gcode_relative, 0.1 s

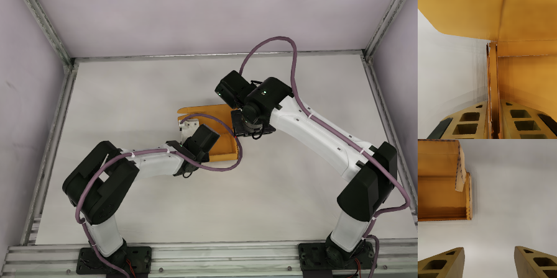R 303 -78 202, 36 -5 -93, 7 -99 8, 40. L 335 94 32, 63 5 -78, 8 -100 0, 6. Camera -141 21 943, 49 2 -87, -1 -100 -3

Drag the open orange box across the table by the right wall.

T1 G91 G1 X7.4 Y6.0 Z-0.8 A1.0 B-1.7 C-0.2 S40.4
T2 G91 G1 X0.0 Y0.0 Z0.0 A0.0 B0.0 C0.0 S3.5
